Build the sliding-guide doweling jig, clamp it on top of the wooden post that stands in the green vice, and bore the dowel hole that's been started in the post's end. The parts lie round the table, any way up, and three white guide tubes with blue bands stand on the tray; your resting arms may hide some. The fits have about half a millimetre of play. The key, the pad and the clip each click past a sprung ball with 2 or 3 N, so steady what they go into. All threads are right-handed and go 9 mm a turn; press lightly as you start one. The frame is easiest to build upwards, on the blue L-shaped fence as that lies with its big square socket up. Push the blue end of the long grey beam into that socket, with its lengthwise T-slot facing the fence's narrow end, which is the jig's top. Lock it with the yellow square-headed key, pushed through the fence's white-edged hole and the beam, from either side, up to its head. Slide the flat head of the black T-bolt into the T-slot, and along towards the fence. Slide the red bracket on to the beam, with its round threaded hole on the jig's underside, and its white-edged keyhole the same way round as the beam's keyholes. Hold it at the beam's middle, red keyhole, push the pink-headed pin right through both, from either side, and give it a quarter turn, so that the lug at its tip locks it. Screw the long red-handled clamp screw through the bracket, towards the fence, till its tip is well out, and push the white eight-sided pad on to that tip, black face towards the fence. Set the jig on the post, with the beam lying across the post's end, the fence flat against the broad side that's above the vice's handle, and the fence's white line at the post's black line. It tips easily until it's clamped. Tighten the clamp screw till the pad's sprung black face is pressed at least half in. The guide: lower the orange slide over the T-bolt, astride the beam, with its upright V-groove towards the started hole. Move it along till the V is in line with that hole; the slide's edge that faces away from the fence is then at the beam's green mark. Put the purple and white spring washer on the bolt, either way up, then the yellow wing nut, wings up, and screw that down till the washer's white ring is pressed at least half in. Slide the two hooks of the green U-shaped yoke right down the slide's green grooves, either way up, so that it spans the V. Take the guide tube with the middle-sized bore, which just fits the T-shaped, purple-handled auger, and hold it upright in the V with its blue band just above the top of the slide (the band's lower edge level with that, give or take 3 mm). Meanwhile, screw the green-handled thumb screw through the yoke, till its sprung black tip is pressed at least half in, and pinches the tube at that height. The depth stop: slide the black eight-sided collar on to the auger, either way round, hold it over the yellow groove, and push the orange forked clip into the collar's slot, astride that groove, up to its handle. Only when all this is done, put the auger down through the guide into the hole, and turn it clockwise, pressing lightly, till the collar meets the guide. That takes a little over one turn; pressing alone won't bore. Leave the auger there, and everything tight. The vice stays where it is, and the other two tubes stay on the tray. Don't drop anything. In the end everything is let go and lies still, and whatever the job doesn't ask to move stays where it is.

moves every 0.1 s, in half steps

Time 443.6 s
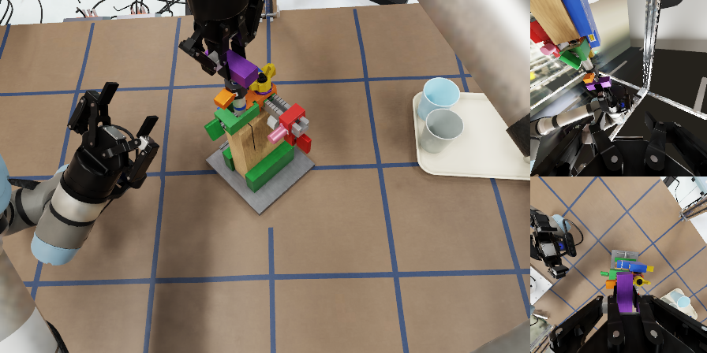C565 R486617346501600498566501575031 L451617336558439554424482563076

R499498498500500500523
R499500498500500500518
hold
hold
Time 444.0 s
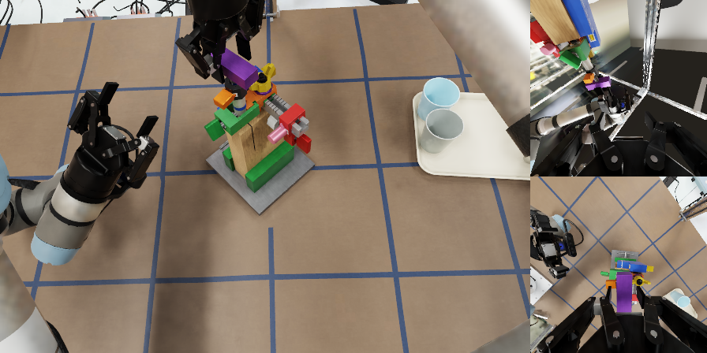C565 R486617346501600498566501575051 L451617336558439554424482563076

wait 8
R500486500
R500474500
R500460500
R500454500
R500460500500480500500
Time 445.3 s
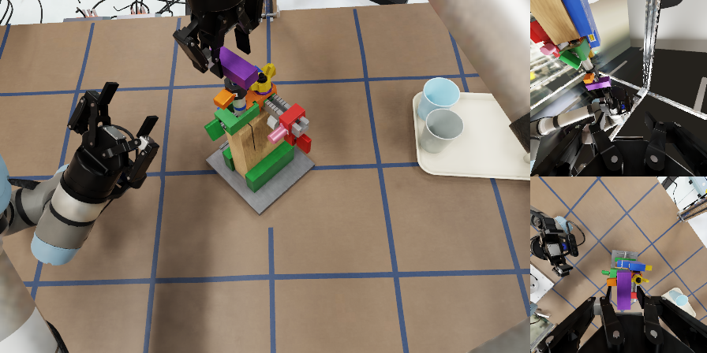C565 R486613346501600499566501575051 L451617336558439554424482563076

R498468501500460500500
R498480501498416501500
R498490501498380501500
R498496501498348501500
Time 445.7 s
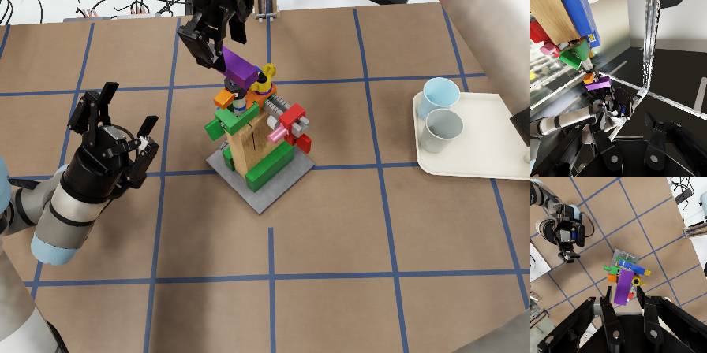C565 R486610346501600499541501591051 L451617336558439554424482563076

R500500500498326501500
R500500500498314501500
R500502500498306501500
R500502500499298503500
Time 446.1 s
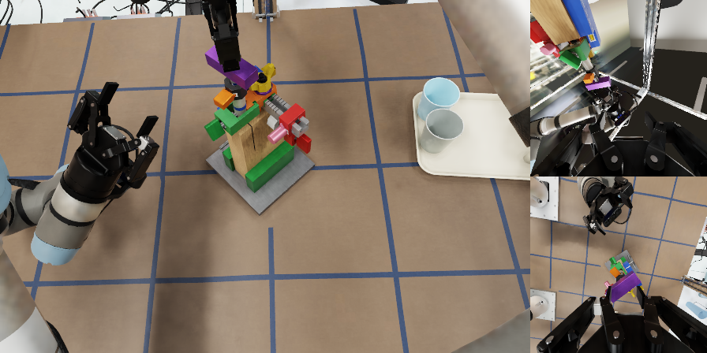C565 R485610346501600499473502596051 L451617336558439554424482563076

R500500500498292504500
R500498500498284504500
R500498500498278504500
R500498500498272504500
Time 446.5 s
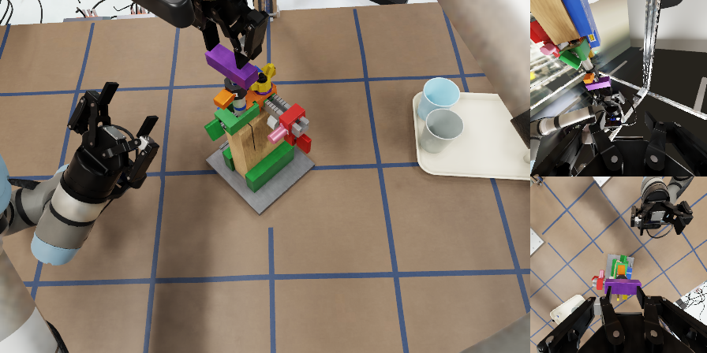C565 R485610346501600498417502555051 L451617336558439554424482563076

R503498501498268504500
R503498501498268504500
R503498501499270503500
R503500501499292503500
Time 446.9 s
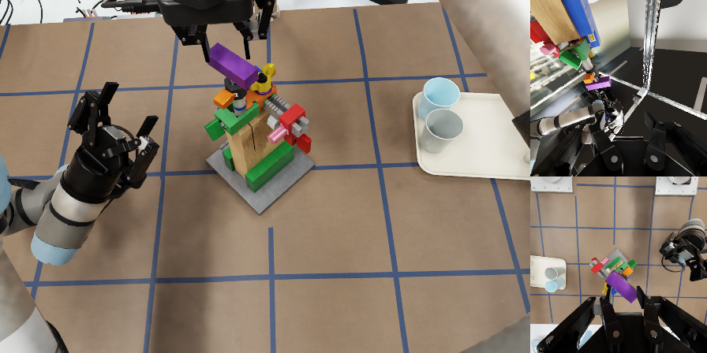C565 R485610346501600498401501487051 L451617336558439554424482563076

R503500501499314503500
R503510501499356503500
R503518501499396503500
R503528501498436501500
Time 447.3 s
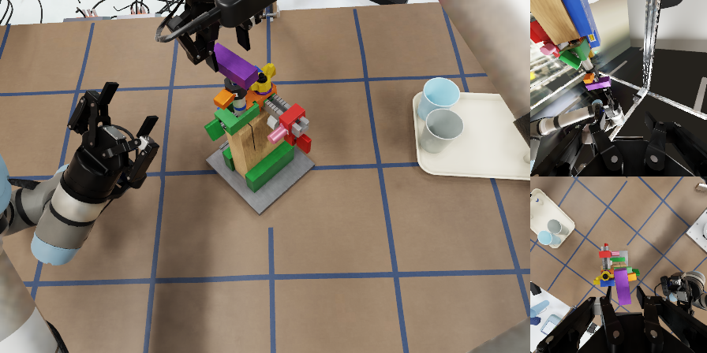C565 R485611346501600498426500433051 L451617336558439554424482563076

R503536501500466500500
R503536501500484500500
R501534502500492500500
R501526502500496500460
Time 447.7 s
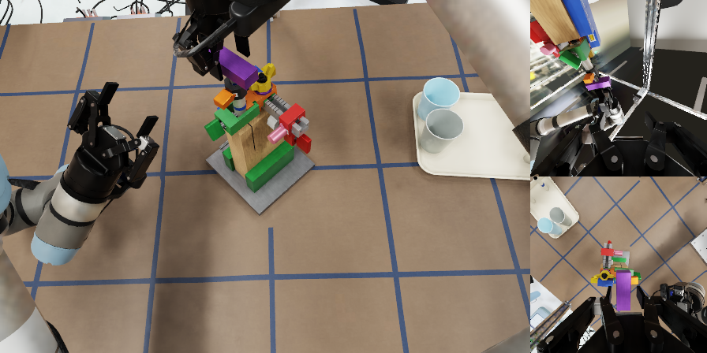C565 R485616346501600498434499425051 L451617336558439554424482563076

R501518502500498500460
R503510501500500500460
R503504501
R503502501500500500462
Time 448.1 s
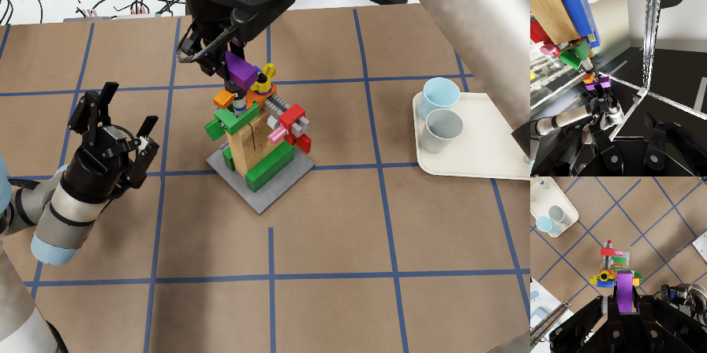C565 R485617346501600498434499425029 L451617336558439554424482563076

R502500499500500500470
R502500499500500500471
R503500501500500500470
R503500501500518500490
R503500501500534500490
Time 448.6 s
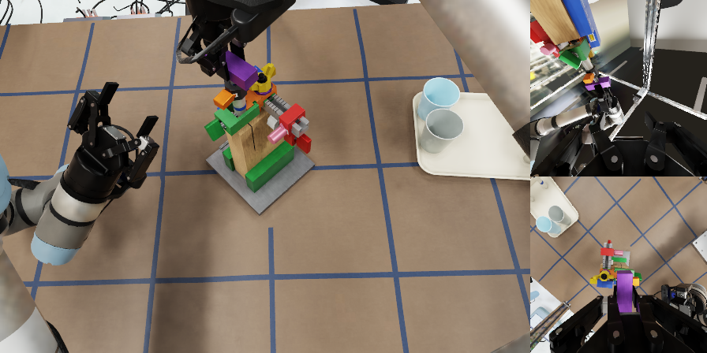C565 R486617346501600499433500426029 L451617336558439554424482563076

R502502499500572500490
R502502499502604499490
R502502499502632499490
R502502499501650497490
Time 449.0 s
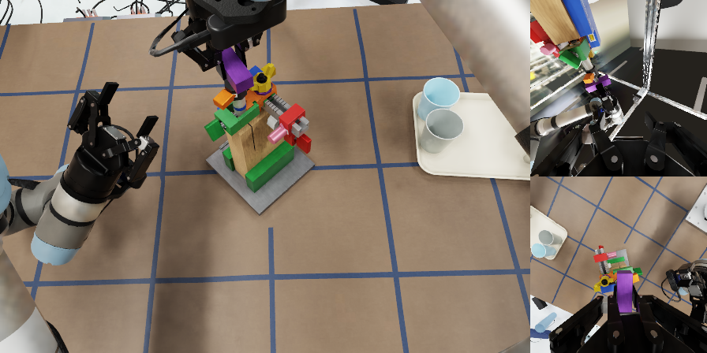C565 R486617346501600499410500456029 L451617336558439554424482563076

R502502499501660497490
R502502499501666497490
R501502497499668498490
R501502497499668498490
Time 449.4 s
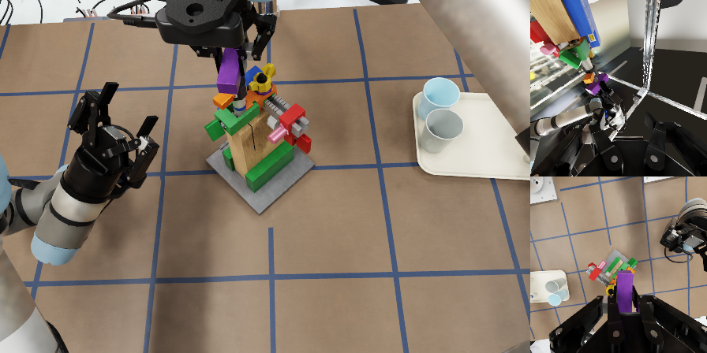C565 R486617346501600499403501523029 L451617336558439554424482563076

R499502498501670497490
R499502498501670497490
R499504498501658497490
R499506498501648497490
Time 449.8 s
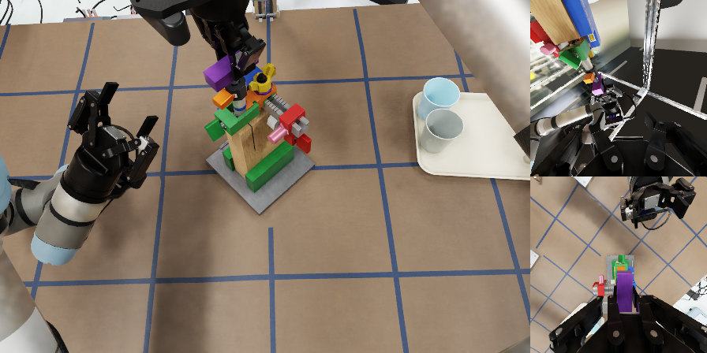C565 R486617346501600499440501580029 L451617336558439554424482563076

R499508498500620500490
R498508501500594500490
R498506501500562500490
R500506500500536500490
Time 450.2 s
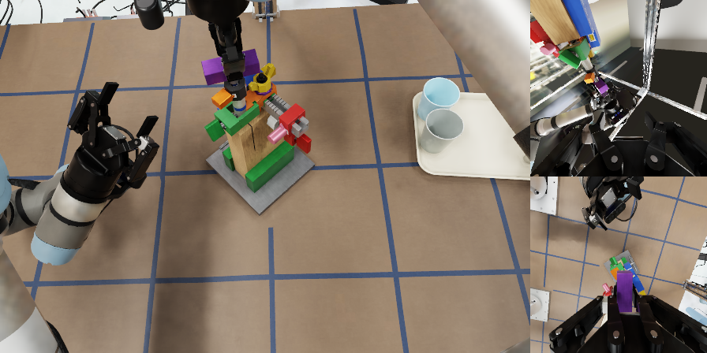C565 R486617346500600499479501598029 L451617336558439554424482563076

R500504500499520498490
R500504500499510498490
R500500500500500500490
R500500500500500500490
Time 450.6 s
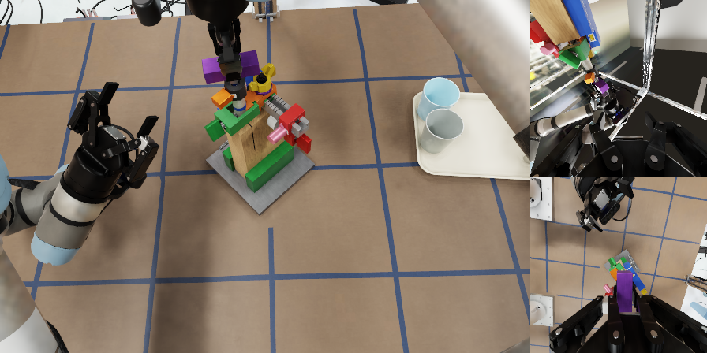C565 R486617346501600499484501599029 L451617336558439554424482563076

hold
hold
hold
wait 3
R500500500500500500526
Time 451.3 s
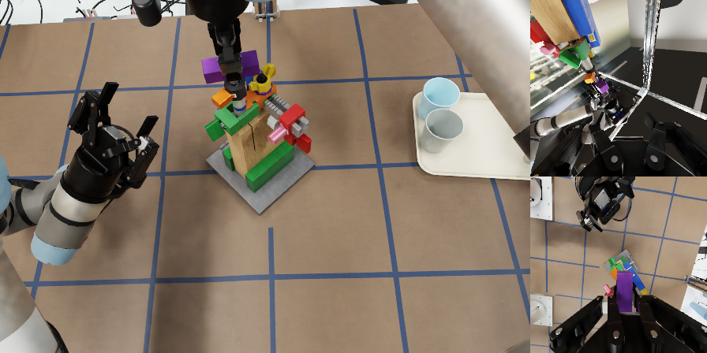C565 R486617346501600499484501599029 L451617336558439554424482563076

R500500500500500500526
R500500500500500500526
R500500500500500500526
R500500500500500500521
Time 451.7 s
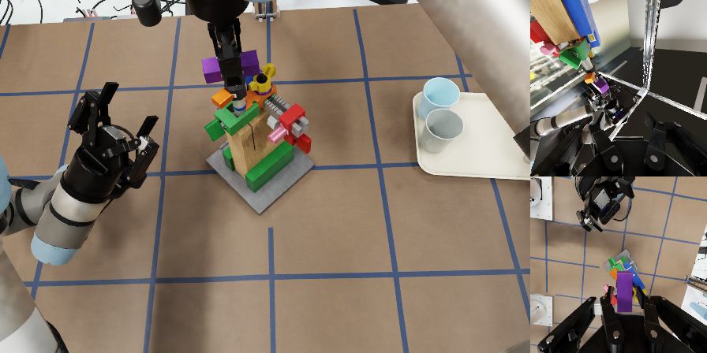C565 R486617346501600499484501599053 L451617336558439554424482563076

hold
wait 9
R500490500
R500482500
R500450500
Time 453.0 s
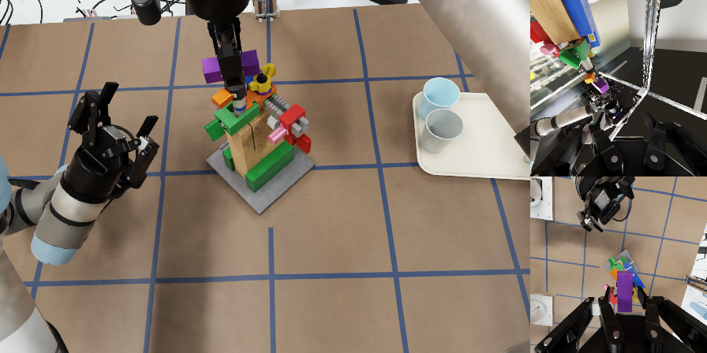C565 R486616346500600500484501599055 L451617336558439554424482563076

R500422500
R513410491
R526406481
R547420466
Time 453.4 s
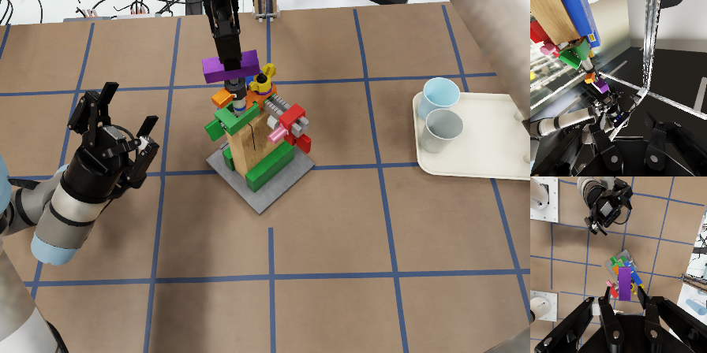C565 R487607345501600499484501599055 L451617336558439554424482563076

R567434453
R569450452
R566466454
R546480467
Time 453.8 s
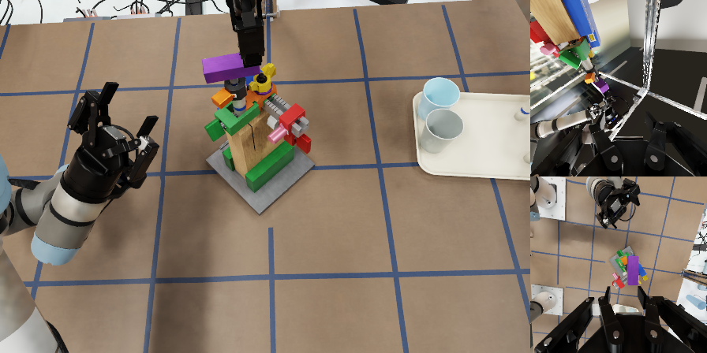C565 R494600339501600499484501599055 L451617336558439554424482563076

R530488480
R517494489
R509496496
R506498498
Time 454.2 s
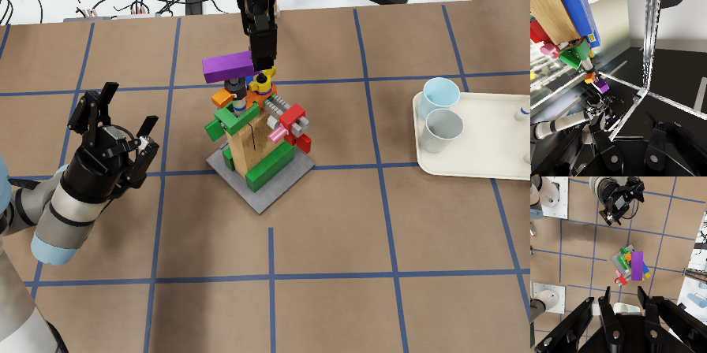C565 R497599337501600499484501599055 L451617336558439554424482563076

R504500499
hold
hold
hold
hold
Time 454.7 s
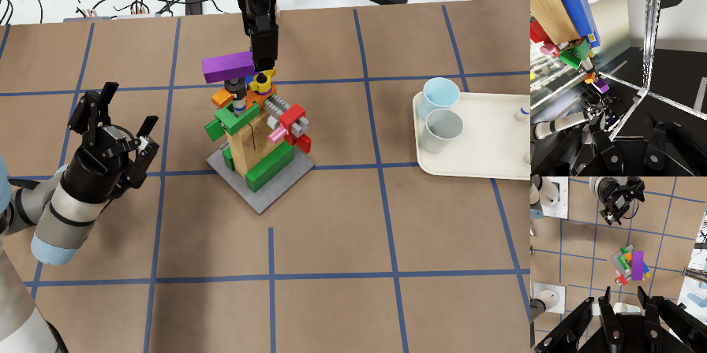C565 R497599337501600499484501599055 L451617336558439554424482563076

hold
hold
hold
hold
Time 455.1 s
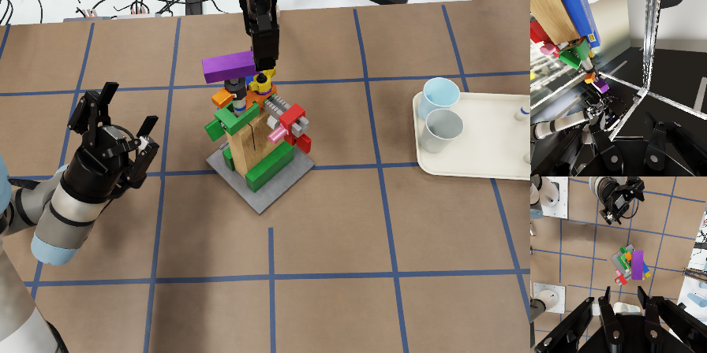C565 R497599337501600499484501599055 L451617336558439554424482563076

hold
hold
hold
hold
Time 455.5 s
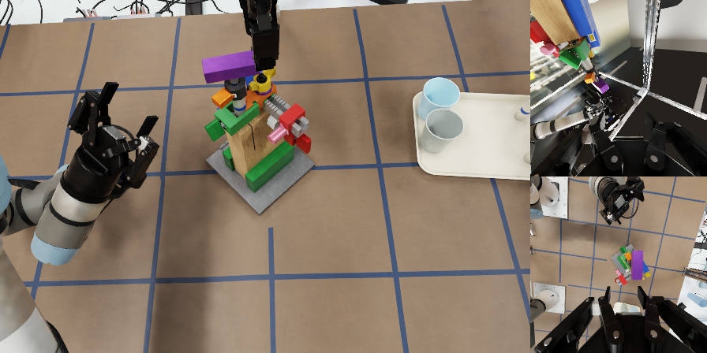C565 R497599337501600499484501599055 L451617336558439554424482563076

done
